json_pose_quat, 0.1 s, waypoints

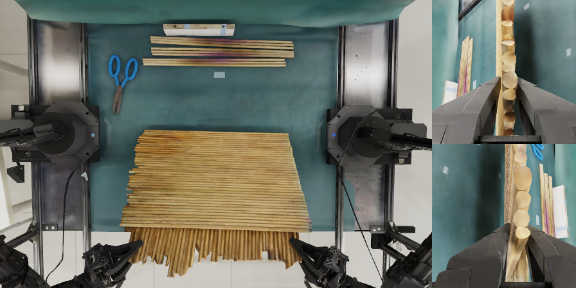R -263 -189 268, 42 82 -39, 66 2 76, 9. L -266 175 267, 42 -82 -39, -68 0 -73, 9. Camera -1 0 850, -3 -1 -100, 1 -100 1
{"right": {"position": [-0.263, -0.189, 0.268], "rotation": [0.037, -0.431, -0.713, -0.552], "gripper": 0.009}, "left": {"position": [-0.266, 0.175, 0.267], "rotation": [0.051, 0.442, -0.705, 0.552], "gripper": 0.009}}

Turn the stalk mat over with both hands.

{"right": {"position": [-0.317, -0.183, 0.201], "rotation": [-0.028, -0.364, -0.710, -0.603], "gripper": 0.000}, "left": {"position": [-0.321, 0.169, 0.201], "rotation": [-0.015, 0.379, -0.701, 0.604], "gripper": 0.000}}
